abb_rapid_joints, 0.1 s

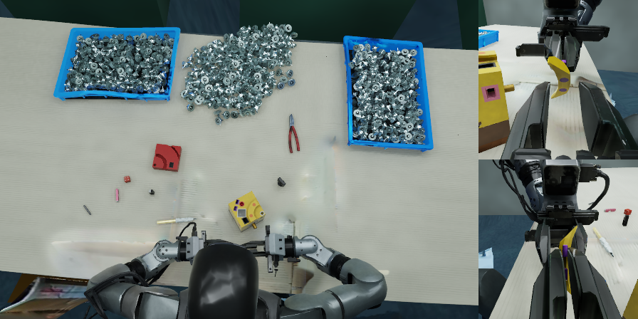R joints -44 -61 81 -2 49 -45 40, 148 -13 107, -10 99 -6, 99 10 -5, 4. L joints -23 59 -66 -2 -44 -45 -38, 144 8 92, 8 -99 7, -100 -7 4, 23. Camera 42 -8 1158, 31 1 -95, 7 -100 1
T_ROB_R: MoveAbsJ [-43.7,-60.8,81.3,-1.9,49.1,-44.5,40.2], vmax, fine, tool0;
T_ROB_R: g_MoveTo 3.5;
T_ROB_L: MoveAbsJ [-22.6,59.0,-66.4,-2.0,-44.2,-45.0,-37.7], vmax, fine, tool0;
T_ROB_L: g_MoveTo 23.4;

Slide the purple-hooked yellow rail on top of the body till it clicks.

T_ROB_R: g_MoveTo 0.0;
T_ROB_L: MoveAbsJ [-22.6,60.1,-66.4,-3.2,-44.6,-44.3,-37.1], vmax, fine, tool0;
T_ROB_L: g_MoveTo 19.9;
